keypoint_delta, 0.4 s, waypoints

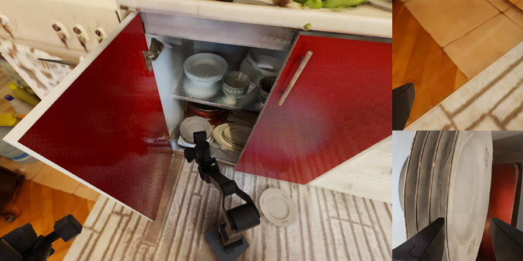R 11 723 462, -16 35 92, -6 -94 35, 30. L -445 572 42, -45 65 61, 80 0 60, 86. Camera 856, 0 81 58, 100 0 0

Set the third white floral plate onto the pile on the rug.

R498498514499494501499502498 L500500500500500500500500500
